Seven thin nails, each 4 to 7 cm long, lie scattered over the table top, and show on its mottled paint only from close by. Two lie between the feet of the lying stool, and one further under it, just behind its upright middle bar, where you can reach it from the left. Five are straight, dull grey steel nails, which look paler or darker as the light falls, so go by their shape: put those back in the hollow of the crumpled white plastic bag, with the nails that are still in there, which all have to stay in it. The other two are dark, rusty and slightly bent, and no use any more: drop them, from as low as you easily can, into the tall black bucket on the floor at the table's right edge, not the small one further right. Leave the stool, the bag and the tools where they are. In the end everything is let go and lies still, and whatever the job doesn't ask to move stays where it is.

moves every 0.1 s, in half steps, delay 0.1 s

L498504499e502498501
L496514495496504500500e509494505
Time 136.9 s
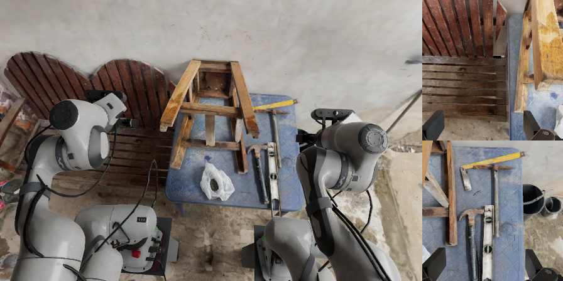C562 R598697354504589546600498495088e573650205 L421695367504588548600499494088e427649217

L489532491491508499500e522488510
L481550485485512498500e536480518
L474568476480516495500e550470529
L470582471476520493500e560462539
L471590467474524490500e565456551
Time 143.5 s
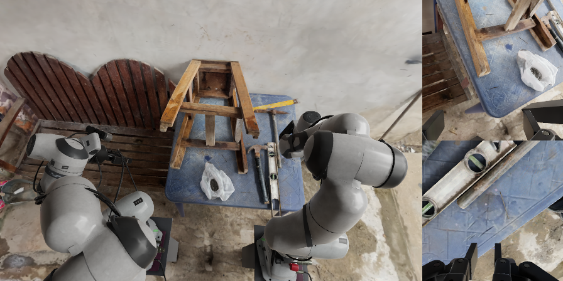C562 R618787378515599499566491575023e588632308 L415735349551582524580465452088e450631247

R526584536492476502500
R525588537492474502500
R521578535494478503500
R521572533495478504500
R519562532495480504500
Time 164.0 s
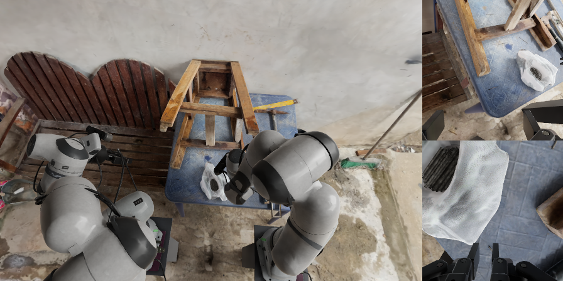C562 R541802342510599500556494583018e553634303 L415735349551582524580465452088e450631247

R562526476494456494505
R558532476494458494500
R554536478494458494500
R554538478493458496500
R552540477491458495500
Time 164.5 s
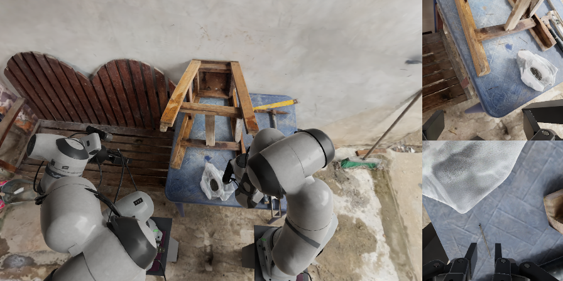C562 R551808339513599499531497595023e551637308 L415735349551582524580465452088e450631247

R547538479493462496500
R540534482493466496500
R522534490497476498500
R506534497498486499500
R496532502501492498500
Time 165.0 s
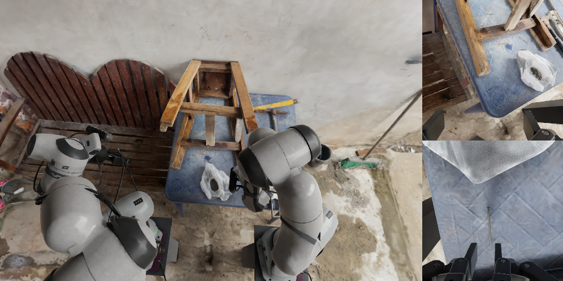C562 R557815335515599497512501599023e547644314 L415735349551582524580465452088e450631247

R493530505
R492526502
R490524501
R491518499
R491516499
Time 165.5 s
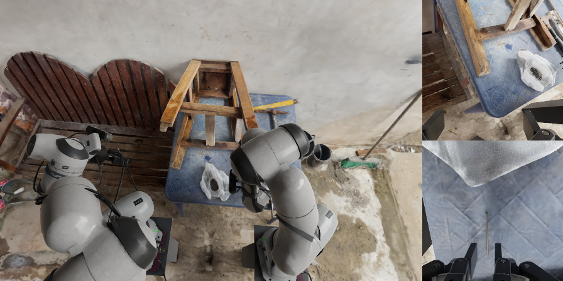C562 R557820336516599497510501600023e543649318 L415735349551582524580465452088e450631247

R491514499
R491512499
R493510500
R494506499
R494502499
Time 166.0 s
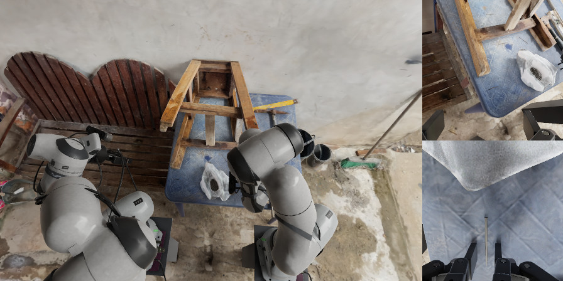C562 R557822336516599497508501600023e541652319 L415735349551582524580465452088e450631247

R492500498
R492500498
R492500498
R492500498
R492500498
R492500498
R492500498
R492500498
R492500498
R492500498
R492500498
R492502498502504501491
R492504498502504501491
R492504498502504501483
R496504495503504499490
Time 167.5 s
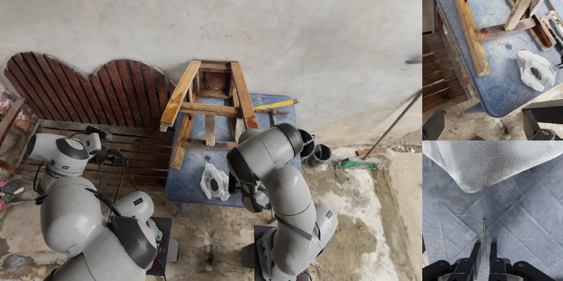C562 R557822336516599498509501600013e541652320 L415735349551582524580465452088e450631247

R496504495503504499487
R497504498501504498495
R497488498
R496474500
R493452500
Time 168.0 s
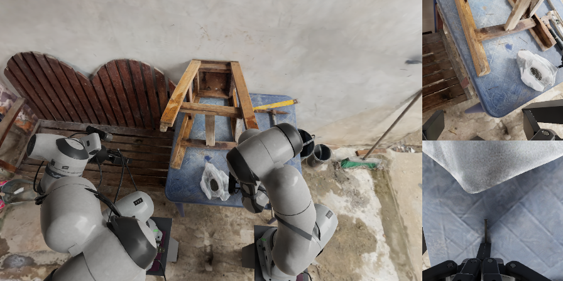C562 R557822336516599498509501600001e541651319 L415735349551582524580465452088e450631247

R489432498
R493434496
R497444489
R504460486
R507470483
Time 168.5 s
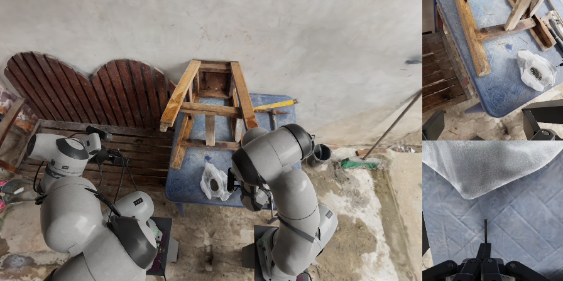C562 R554817338515599499510500600001e544646316 L415735349551582524580465452088e450631247

R509478484
R510478487
R507480492
R503484495
R501490498
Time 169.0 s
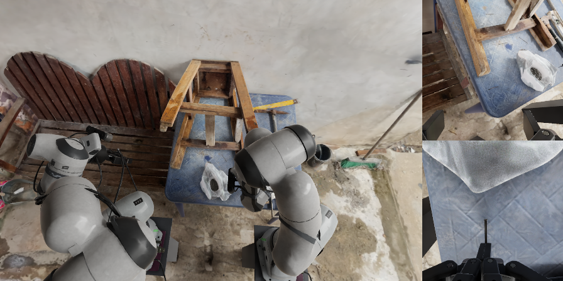C562 R555814336516599498510500600001e546644314 L415735349551582524580465452088e450631247

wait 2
R501504503
R499504502
R499504502
R499504502
R499504502
R499504502
R499504502
R499504502
R494498503502506501498
R488492505502512501498
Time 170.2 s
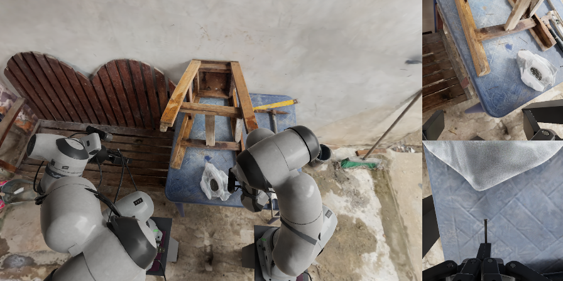C562 R555813336516599498511500599001e547642312 L415735349551582524580465452088e450631247

R476478509504524500498
R463464513506532501498
R453452514505538503498
R446446513505540503498
R446446513505540503498
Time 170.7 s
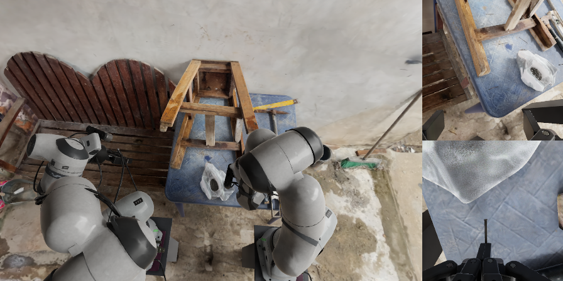C562 R550809338516599498530497595001e548639308 L415735349551582524580465452088e450631247

R446448513504540505498
R445452512504542505498
R443456511504544505498
R438462511502546504498
R436466512502548504498
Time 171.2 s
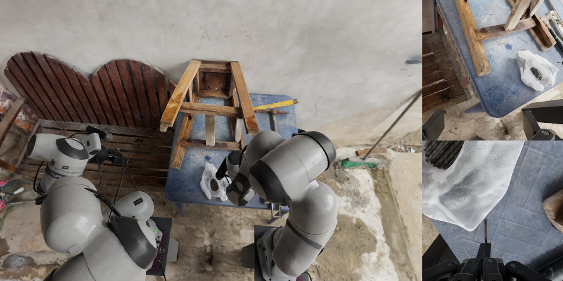C562 R540802340514599497555495583001e552634302 L415735349551582524580465452088e450631247

R433472512500548504498
R433476512500546504498
R434482511498546503498
R437488510498544503498
R437494510496544502498
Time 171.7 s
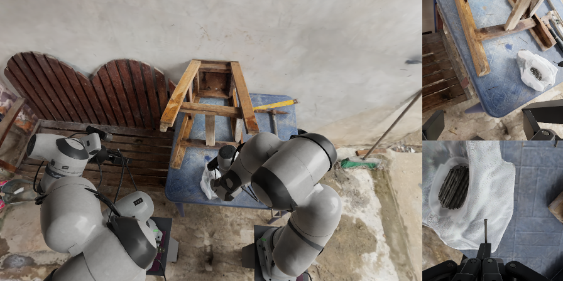C562 R527798341510599494578496563001e552632299 L415735349551582524580465452088e450631247

R437500510496544502498
R438508511495542501498
R439516509493542500498
R441522510493542500498
R438524511493542500498
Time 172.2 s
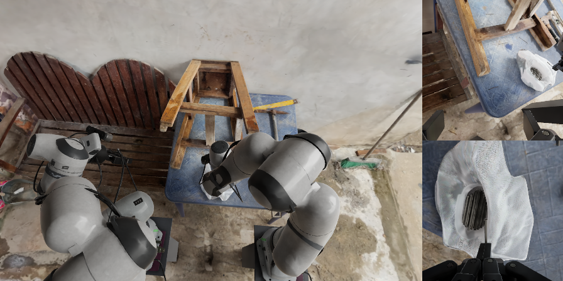C562 R516798341506599489592499539001e549634300 L415735349551582524580465452088e450631247

R455540511494532499498
R469548510496520500498
R482554511497512498498
R490552510498508499498
R492546514
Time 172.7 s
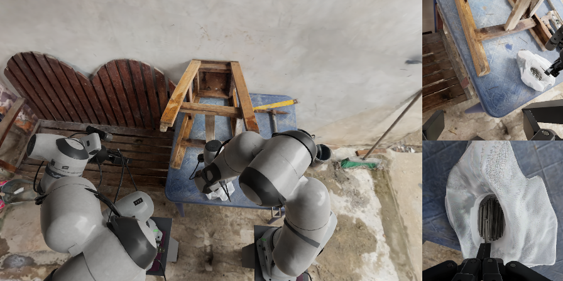C562 R510803340505599485597499526001e544638304 L415735349551582524580465452088e450631247

R494540515
R495536518
R495532518
R496532519
R497530517
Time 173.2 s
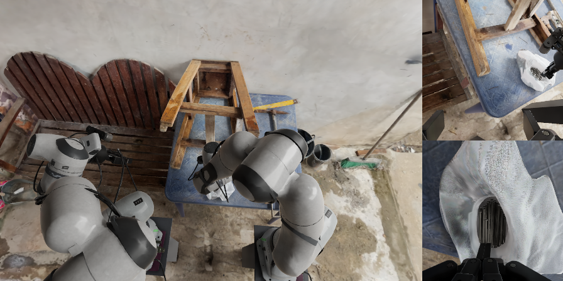C562 R510808340505599484597499525001e541642307 L415735349551582524580465452088e450631247

R497524517
R497520517
R497514517
R497512517
R499510518
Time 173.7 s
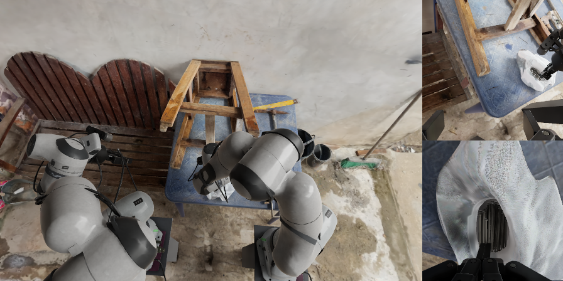C562 R510810340506599484597499525001e540643308 L415735349551582524580465452088e450631247

R499510518
R501510514
R501508510
R500504504
hold
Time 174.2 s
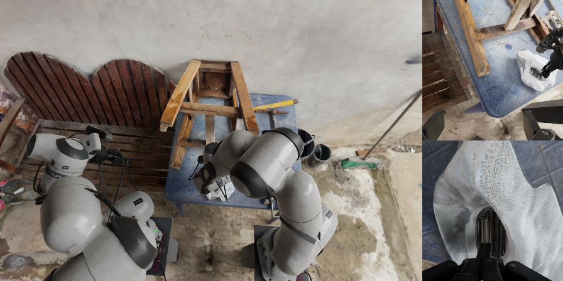C562 R510811342504599485597500523001e540644310 L415735349551582524580465452088e450631247

hold
hold
hold
hold
hold
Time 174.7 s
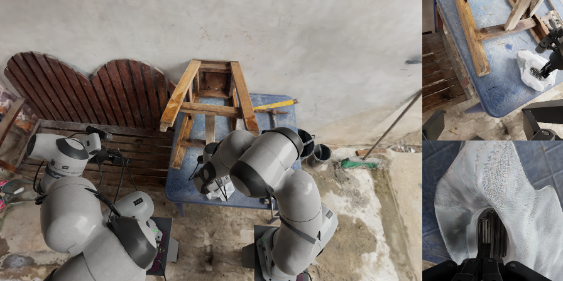C562 R509811342504599485597500524001e540645310 L415735349551582524580465452088e450631247

R503498499500500500514
R503498499500500500509
R503498499500500500508
hold
hold
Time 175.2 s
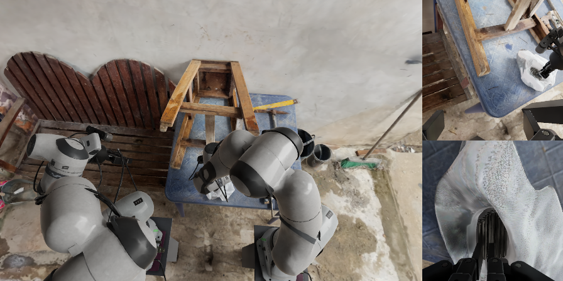C562 R509811342504599485597500525010e541644309 L415735349551582524580465452088e450631247

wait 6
R501480498
R501462498
R507434508503500499500
R514412515
R531416534508498498500
R543426550513496498500
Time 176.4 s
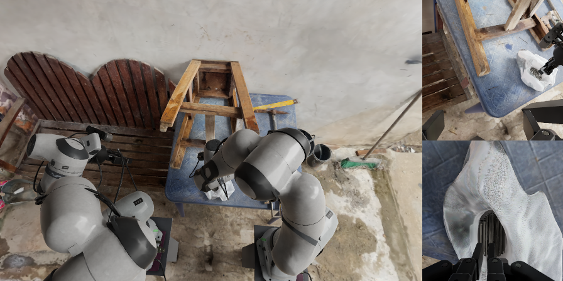C562 R509803347502599488597501524010e544640307 L415735349551582524580465452088e450631247

R545446546514496496500
R546462552516496496507
R544470560520494498507
R540476560520494498505
R536492567522494499500
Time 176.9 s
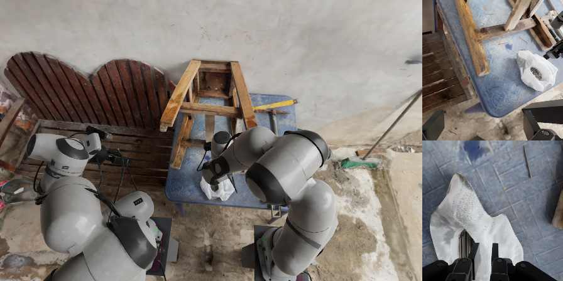C562 R518795359502600499597498525017e550635304 L415735349551582524580465452088e450631247

R532508573524492498500
R526518571524492498500
R520542569524492498507
R513562570524492498507
R507570564522492499506
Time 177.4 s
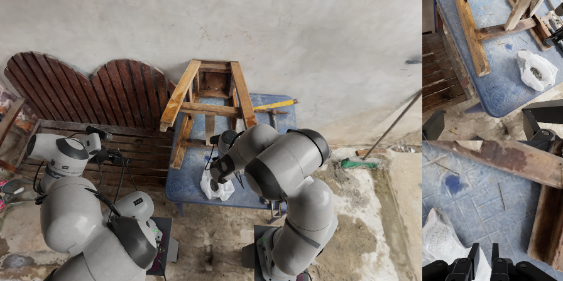C562 R524797372500599514596496527024e549638308 L415735349551582524580465452088e450631247

R503582566523490504500
R502588568525490509500
R500572556518492508500
R502566545515494511500
R497558542514492515500
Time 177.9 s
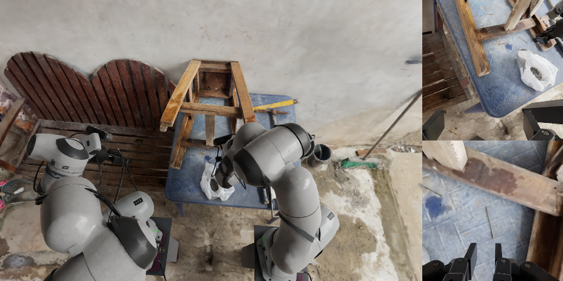C562 R527808381496596527596496529024e545649318 L415735349551582524580465452088e450631247

R487554539511492513500
R486554536506494510500
R480552535501496505500
R473540526
R474536522
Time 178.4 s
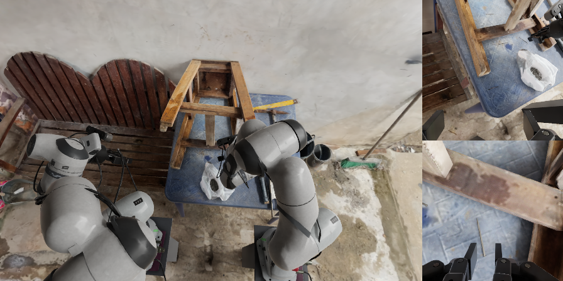C562 R528815386491595531595499530024e547657327 L415735349551582524580465452088e450631247

R477532517
R479532516
R482532515
R483532513
R484532512
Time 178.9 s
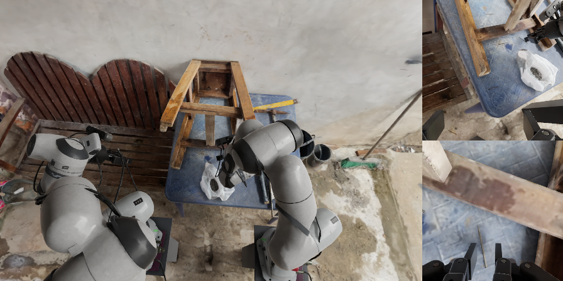C562 R527818387491595531595499530024e545660329 L415735349551582524580465452088e450631247

R485530510
R484528507
R484524507
R485520505
R485516505
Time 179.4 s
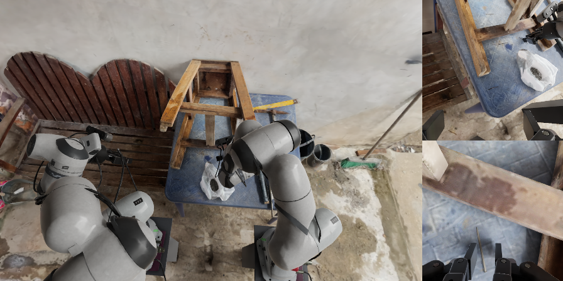C562 R527820388491595531595499530024e545662330 L415735349551582524580465452088e450631247

R485514505
R485514505
R485514505
R488514505
R491510504
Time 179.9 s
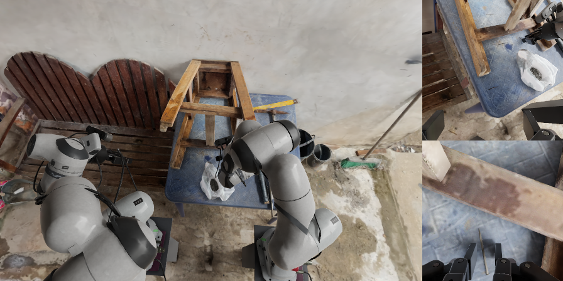C562 R525821388490594531595500532024e545663331 L415735349551582524580465452088e450631247

R496506502
hold
hold
hold
hold
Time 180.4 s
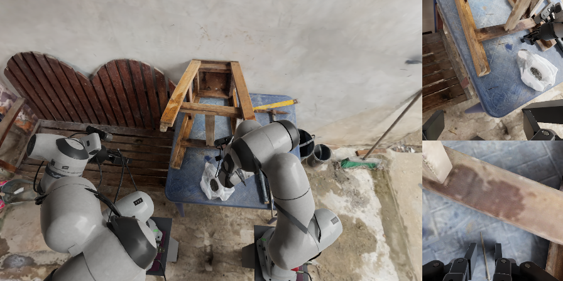C562 R525822389489594532595500532024e545664331 L415735349551582524580465452088e450631247

R499502497500500500490
R499502497500500500490
R499504497500500500482
R503504499500500500491
R504504498500500500488
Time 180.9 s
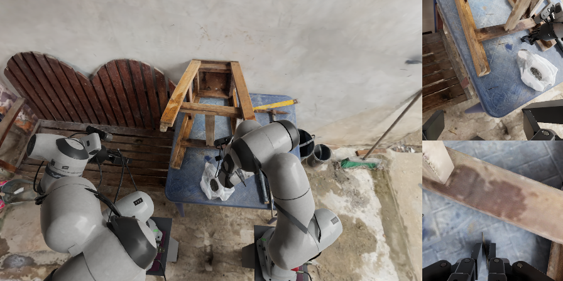C562 R524822389489594532595501532004e545664331 L415735349551582524580465452088e450631247

R504504498501500498495
R504490498
R505474496
R506454490
R509434484
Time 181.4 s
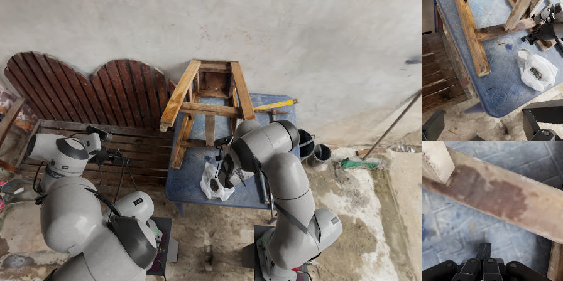C562 R524822389489594532595501532002e545663331 L415735349551582524580465452088e450631247

R510436483
R510444483
R510458483
R511470485
R510476487
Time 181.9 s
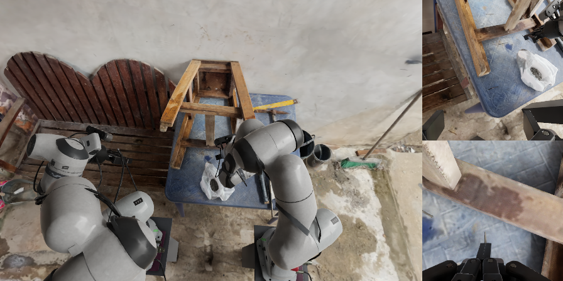C562 R524816388488594533595501532002e546659329 L415735349551582524580465452088e450631247

R509478489
R508478491
R504484493
R503490495
R501496498
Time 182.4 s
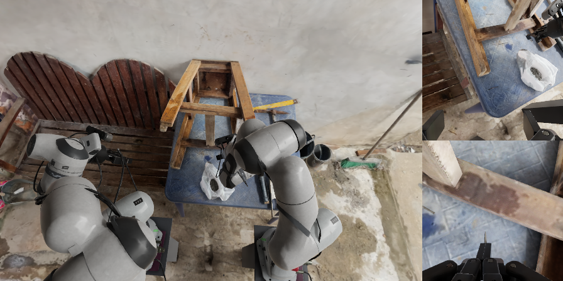C562 R525813387489594532595500532002e547657327 L415735349551582524580465452088e450631247

hold
R502504501
R501506503
R501506503
R500504504
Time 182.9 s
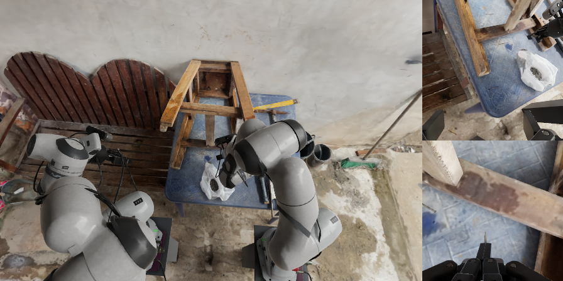C562 R526813386490594532595500531002e547656326 L415735349551582524580465452088e450631247

R499504502
R499504502
R498504503
R498504503
R495500497498502496498
R491496492495502493498
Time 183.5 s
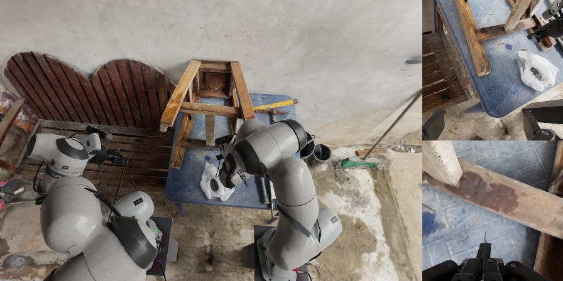C562 R526813386490594532595499532001e545655325 L415735349551582524580465452088e450631247

R483482481491502488498
R476466473488504484498
R477440457487506486498
R477420443487506490498
R482408423489508498498
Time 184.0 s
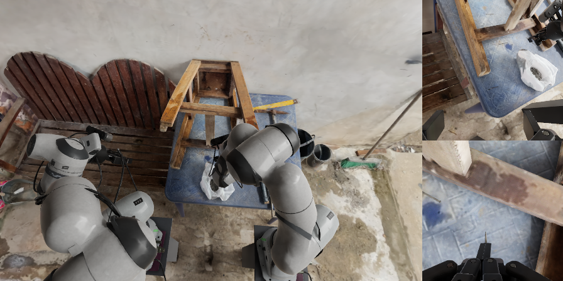C562 R522810381499597525595493531001e540650317 L415735349551582524580465452088e450631247

R494400406493512505498
R494414398496514507498
R490430393497514510498
R485448406498512508498
R476472410498510508498
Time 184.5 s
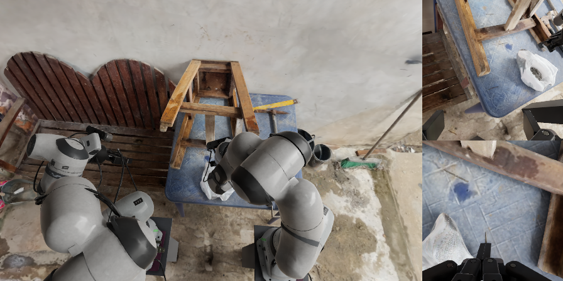C562 R517797364498597522596496527001e541639302 L415735349551582524580465452088e450631247

R469488418499510506498
R470496432500510507498
R464506433503510506498
R461512439503510506498
R463516444503508506498
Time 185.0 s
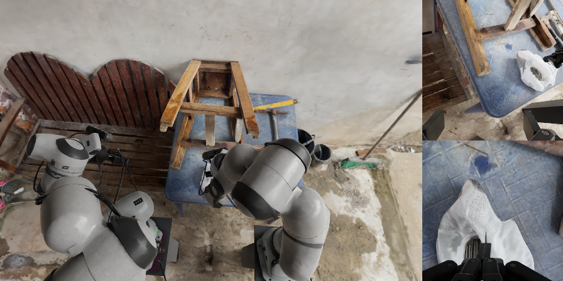C562 R512798351497598521597498524001e539637296 L415735349551582524580465452088e450631247

R474530462503506506498
R485540482504506505498
R494544494504506505498
R496544502504506505498
R495534509504506505498
